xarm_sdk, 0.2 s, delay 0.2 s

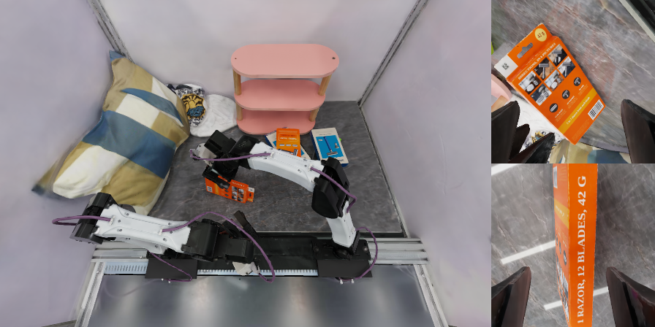R 233 121 140, 13 47 -87, 94 -33 -4, 63. L 63 76 136, 39 -32 -87, -51 71 -49, 81. Camera -113 17 855, 50 3 -87, 1 -100 -3
right.set_servo_cartesian([232.7, 120.7, 140.1, -177.6, -29.2, 69.9])
right.set_gripper_position(624)
left.set_servo_cartesian([62.6, 76.4, 135.7, -150.7, 6.5, -140.8])
left.set_gripper_position(812)

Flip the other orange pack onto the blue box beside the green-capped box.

right.set_servo_cartesian([236.8, 117.0, 136.8, -179.5, -28.6, 70.8])
right.set_gripper_position(641)
left.set_servo_cartesian([50.2, 81.6, 144.6, -158.1, 9.5, -147.9])
left.set_gripper_position(844)
